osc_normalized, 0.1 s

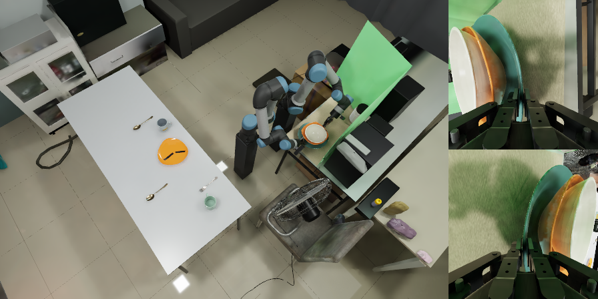R -360 -257 70, 0 76 -65, 1 65 76, 6. L -346 -8 70, -8 -76 -65, 6 64 -76, 7. Camera -797 1162 2086, 35 -29 -89, -64 -77 -1

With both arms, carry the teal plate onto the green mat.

[0.002, -0.003, -0.001, 0.000, 0.000, 0.000, 0.99, 0.000, -0.006, 0.000, 0.004, -0.004, 0.007, 1.00]
